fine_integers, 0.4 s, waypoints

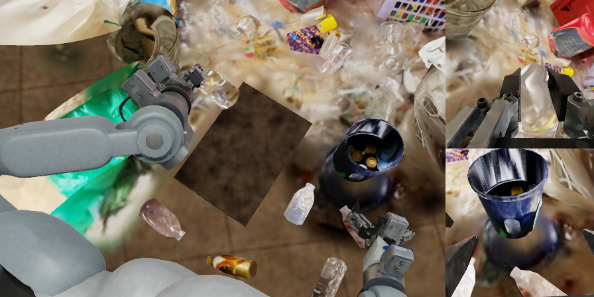R 422 -206 226, 79 13 -59, 18 -98 1, 101. L 460 314 377, 73 21 -65, 66 -47 59, 24. Camera 113 52 1189, 25 14 -96, 48 -88 0
42234,-20579,22636,-27331,-2516,-13855,10140,45977,31360,37662,22147,14536,11719,2414

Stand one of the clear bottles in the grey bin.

42234,-20579,22636,-27331,-2516,-13855,10140,50984,44097,38318,21710,17610,16366,48
